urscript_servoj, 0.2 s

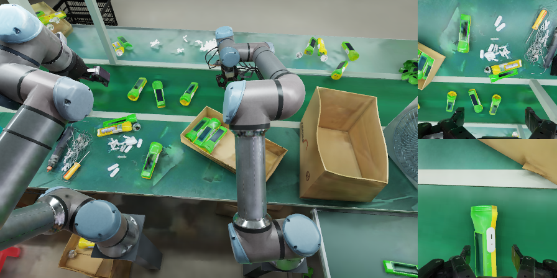R joints 99 -43 59 -99 -101 5, 739 -106 82, -7 -20 -98, -9 98 -20, 63. L joints 73 -126 112 -102 -82 -16, 372 370 420, 46 1 -89, -3 100 0, 88. Camera -176 -35 936, 57 3 -82, 7 -100 1
servoj([1.7198, -0.7423, 1.0246, -1.7354, -1.7604, 0.0948]) # right
rq_move(71) # right
servoj([1.2725, -2.1932, 1.9506, -1.7732, -1.4276, -0.2800]) # left
rq_move(0) # left

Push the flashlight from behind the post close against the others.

servoj([1.6925, -0.7528, 1.0440, -1.7861, -1.6919, 0.0514]) # right
rq_move(70) # right
